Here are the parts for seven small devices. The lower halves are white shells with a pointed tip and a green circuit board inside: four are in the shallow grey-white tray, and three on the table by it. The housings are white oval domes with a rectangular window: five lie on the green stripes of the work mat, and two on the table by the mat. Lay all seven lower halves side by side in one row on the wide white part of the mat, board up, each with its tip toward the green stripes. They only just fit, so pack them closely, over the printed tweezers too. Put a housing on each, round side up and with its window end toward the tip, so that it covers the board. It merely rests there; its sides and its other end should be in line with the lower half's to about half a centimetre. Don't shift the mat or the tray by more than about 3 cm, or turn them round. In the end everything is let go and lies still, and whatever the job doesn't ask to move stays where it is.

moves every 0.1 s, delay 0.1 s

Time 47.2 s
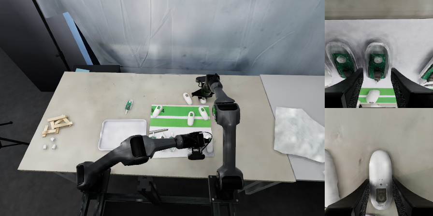C557 R560731421499598522598497519036 L538732345498594535400498498047

R500502499 L472479516498479498505
R500502499 L456487525496466498500
R500502499 L445493530494458496500
R500502499 L440495532494453494500
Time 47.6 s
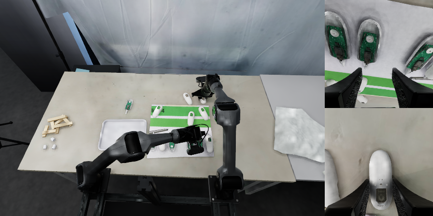C557 R560731421499598522598497519036 L529727352492595531405502469051

R500502499 L441495532495451493500
R500495499 L442495531495451492500
R500489499501500500500 L443495529495451491500
R498478498 L443496528495451491500
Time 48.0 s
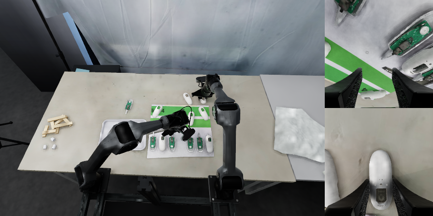C557 R560731421499598522598497519036 L511726365486597519435505425051

R497468498503500500500 L445496529495451491500
R485463489503489500500 L447496529496451491500
R473463479503479500500 L447496528496451491500
R457473466502467499500 L446496527496451491500
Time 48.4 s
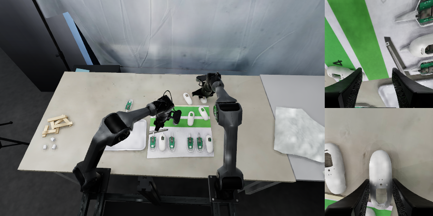C557 R558723417497598521596497526036 L493726378488599507484505401051

R445482459502460500500 L446496527497451491500
R437487454503454500500 L447496527498451492500
R434489451504450500500 L447496527498451492500
R432489449505449500500 L447496528499451492500
